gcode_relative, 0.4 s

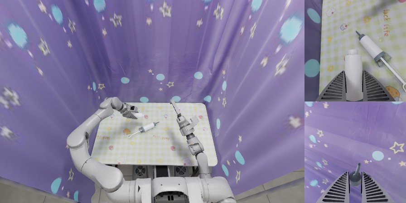R 567 -89 369, 86 39 33, 42 -15 -90, 30. L 628 196 133, 27 -37 -89, -94 12 -33, 43. Camera -117 48 1255, 62 1 -78, -2 -100 -3

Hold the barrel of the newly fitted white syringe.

T1 G91 G1 X0.0 Y0.0 Z0.0 A0.0 B0.0 C0.0 S0.0
T2 G91 G1 X-0.9 Y-64.2 Z69.0 A-4.4 B-3.3 C-2.7 S0.0
